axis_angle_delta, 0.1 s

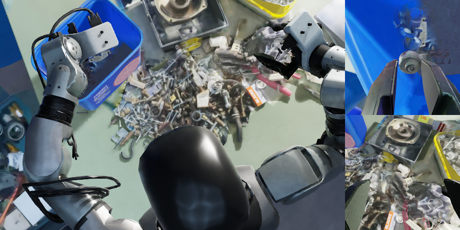R 241 -274 203, 74 33 -59, 37 -93 -5, 82. L 413 80 150, 36 -20 -91, -93 3 -37, 24. Camera 38 43 1016, 18 -9 -98, -42 -91 0

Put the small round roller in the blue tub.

right position: 0.0 0.0 0.0; gripper: 8.2
left position: 0.8 0.4 -2.1; rotation: -0.27 -0.23 0.94 6.3; gripper: 0.0
